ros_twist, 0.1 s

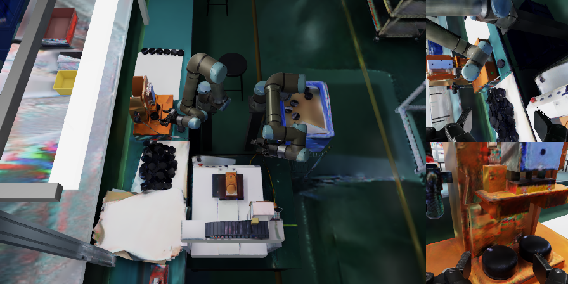R 215 -524 178, -42 -84 -35, -89 45 0, 73. L 570 88 415, -42 -73 -54, 27 47 -84, 75. Camera 1319 -154 1963, -45 0 -89, 0 100 0

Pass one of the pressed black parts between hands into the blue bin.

right_twist: {linear: {x: -0.026, y: -0.077, z: -0.069}, angular: {x: 0.00, y: 0.00, z: 0.00}}
right_gripper: {position: 0.073}
left_twist: {linear: {x: 0.000, y: 0.000, z: 0.000}, angular: {x: 0.00, y: 0.00, z: 0.00}}
left_gripper: {position: 0.074}
